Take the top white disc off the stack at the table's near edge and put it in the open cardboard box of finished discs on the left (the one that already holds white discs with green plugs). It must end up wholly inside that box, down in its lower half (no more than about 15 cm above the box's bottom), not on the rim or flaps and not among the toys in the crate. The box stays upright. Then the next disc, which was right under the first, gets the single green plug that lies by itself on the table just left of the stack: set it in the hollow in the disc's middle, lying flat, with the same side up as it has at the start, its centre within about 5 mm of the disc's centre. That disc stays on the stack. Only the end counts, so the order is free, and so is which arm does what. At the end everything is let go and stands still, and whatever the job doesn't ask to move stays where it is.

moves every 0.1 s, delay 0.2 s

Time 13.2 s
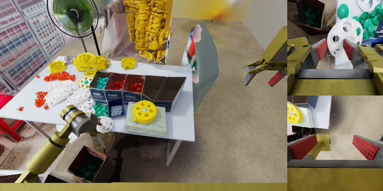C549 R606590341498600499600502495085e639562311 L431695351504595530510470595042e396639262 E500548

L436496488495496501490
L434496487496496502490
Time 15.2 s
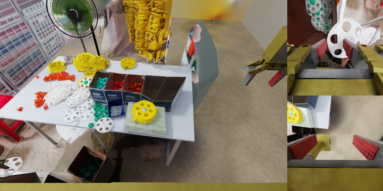C549 R606590341498600499600502495085e639562311 L317704288485599506488492599042e364631217 E500548

L472511458498497502490
L480507472e507499492
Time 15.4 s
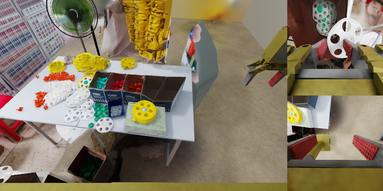C549 R606590341498600499600502495085e638562311 L309707277482598505486492599041e365630209 E500548

L488505483e507502497
L495502493
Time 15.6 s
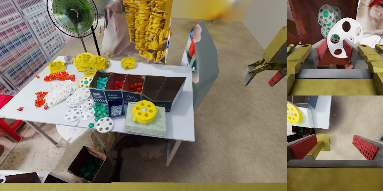C549 R606590341498600499600502495085e638562311 L304709269481598504485493599041e366629206 E500548

L499500498
hold
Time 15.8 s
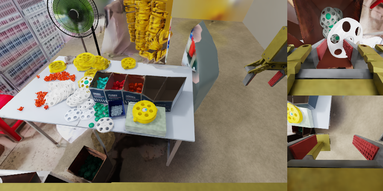C549 R606590341498600499600502495085e638562311 L302709267481598504484493599041e367629206 E500548

hold
L501507499500500502490
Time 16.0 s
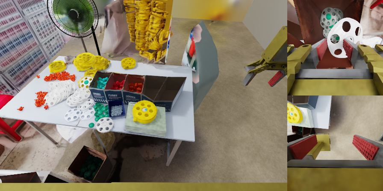C549 R606590341498600499600502495085e639562311 L301709267481598504484493599041e367629205 E500548

L502514498
L505530496500500504490
L505543495500500506490
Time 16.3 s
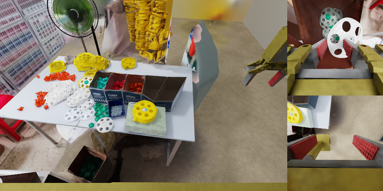C549 R606590341498600499600502495085e639562311 L302711267479598504484493598041e369629205 E500548

L507552494499500505490
L505555496499500504490e523511510
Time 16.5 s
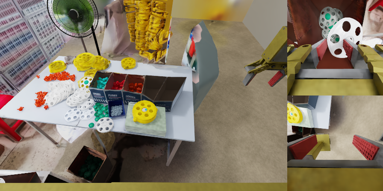C549 R606590341498600499600502495085e638562311 L302718266475597504484491598041e373631204 E500548

L504557498500500502489
L502557499500500500505
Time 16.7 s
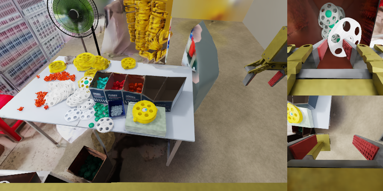C549 R606590341498600499600502495085e639562311 L302730265471596504485492598031e377633205 E500548

L500556499
L500500500
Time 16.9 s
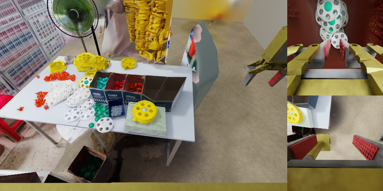C549 R606590341498600499600502495085e638562311 L303742264470595504485491598025e380635209 E500548

L500500500
L498513500
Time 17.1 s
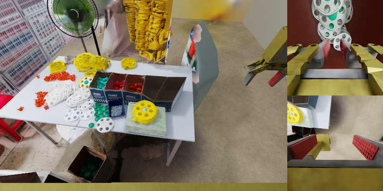C549 R606590341498600499600502495085e639562311 L303750265471596504485492598026e379636212 E500548

L502508499
hold
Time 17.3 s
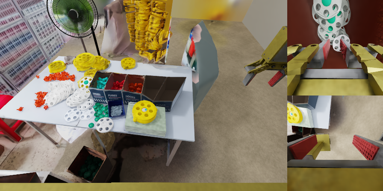C549 R606590341498600499600502495085e639562311 L302750264470595503485492599026e379636212 E500548

hold
hold
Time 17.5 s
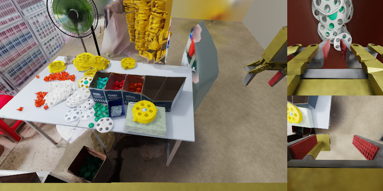C549 R606590341498600499600502495085e639562311 L303752264471596503485492599026e379636212 E500548

hold
L501505501501501501527
L502510502501502501527
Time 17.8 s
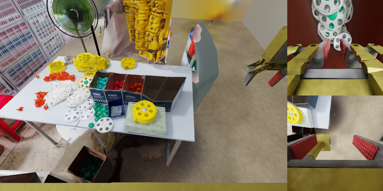C549 R606590341498600499600502495085e639562311 L303752264471596503485492599026e379636212 E500548

L504520504500504502522
L506528507500505503506
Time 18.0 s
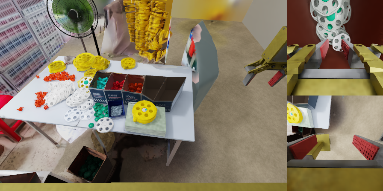C549 R606590341498600499600502495085e638562311 L302752265469595505486490599041e379636213 E500548

L508532507500506503500
L508532507500506503500
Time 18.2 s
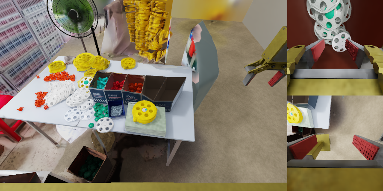C549 R606590341498600499600502495085e639562311 L303757266468594506489490599053e380637214 E500548

L504527506500504502500
L501521505
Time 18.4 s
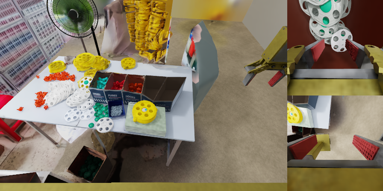C549 R606590341498600499600502495085e638562311 L304764267465594508494490599053e381638218 E500548

L497518503
L495517502
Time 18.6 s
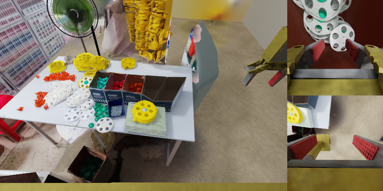C549 R606590341498600499600502495085e638562311 L306770268465593508496490599053e381639222 E500548

L494514502
L495511503
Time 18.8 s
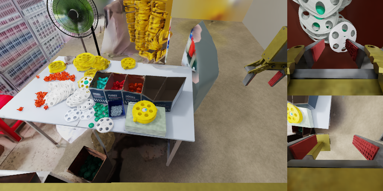C549 R606590341498600499600502495085e638562311 L305774269465593508496490599053e380639226 E500548

L497505502
hold
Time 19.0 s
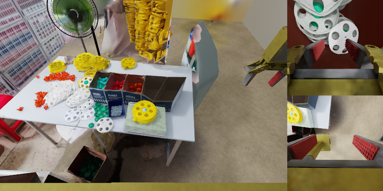C549 R606590341498600499600502495085e639562311 L304777269465593508496490599053e378639230 E500548

hold
hold
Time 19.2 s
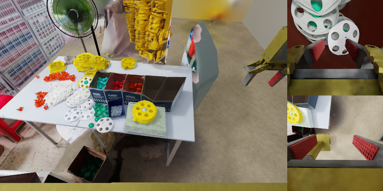C549 R606590341498600499600502495085e638562311 L303778269465593508496490599053e377639232 E500548

L499503500500501501500
L499506500
L498508500
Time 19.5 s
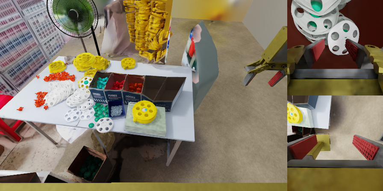C549 R606590341498600499600502495085e638562311 L303778269465593508496490599053e377639232 E500548

L497510501
L497508501
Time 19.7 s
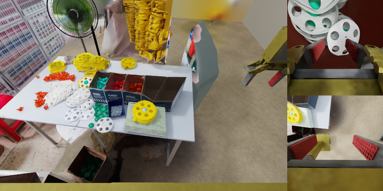C549 R606590341498600499600502495085e638562311 L303779269464593509497490599053e376638235 E500548

L497506501
L498503500
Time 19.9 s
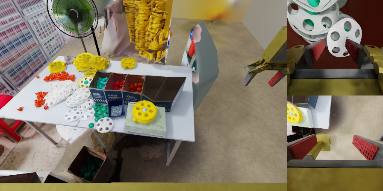C549 R606590341498600499600502495085e638562311 L302781270464593509497490599053e374638239 E500548

hold
hold
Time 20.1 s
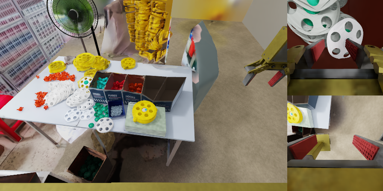C549 R606590341498600499600502495085e638562311 L302783269464593509497489599053e373637242 E500548

hold
L500500500500501500474
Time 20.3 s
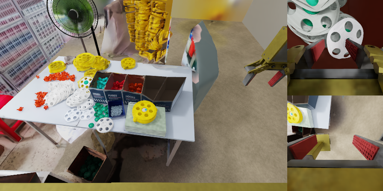C549 R606590341498600499600502495085e638562311 L302783269464593509497490599053e372637243 E500548

L500500501500501500474
L500500500500500500481
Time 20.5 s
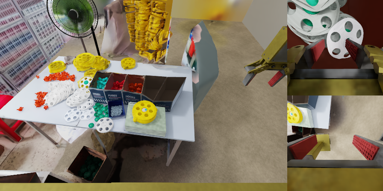C549 R606590341498600499600502495085e638562311 L302783269464593509497490599050e372637243 E500548

L499498503500501500487
L499498500500500500487
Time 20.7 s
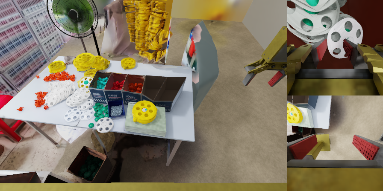C549 R606590341498600499600502495085e638562311 L302783270464593509497489599041e372637243 E500548

L500499500501499500488
L501498500
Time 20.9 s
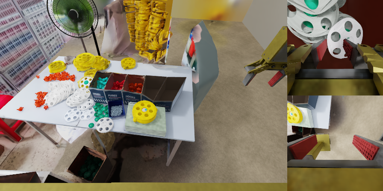C549 R606590341498600499600502495085e638562311 L301782270464593509499490600041e372637243 E500548

L502496500
L504491500
